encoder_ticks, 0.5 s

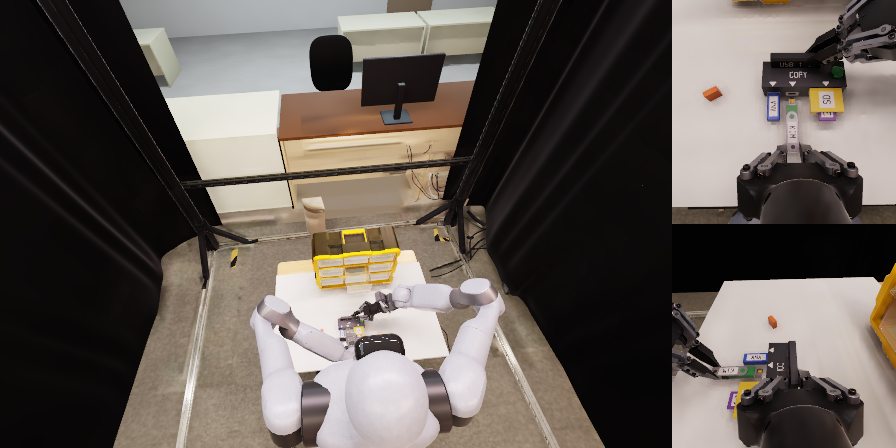R joints 14 52 -95 83 57 10 -28, 416 -7 48, 2 76 -65, 100 -2 0, 13. L joints -6 -72 96 -115 -123 -31 -76, 290 17 20, 42 0 -91, 1 -100 0, 18. Camera -80 74 1383, 63 -3 -78, -9 -100 -3
2210,2639,962,2995,2699,2160,1728,13,1980,1225,3137,744,646,1691,1179,18

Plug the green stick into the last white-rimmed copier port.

2209,2638,962,2998,2697,2161,1731,3,1979,1227,3132,754,639,1702,1188,3
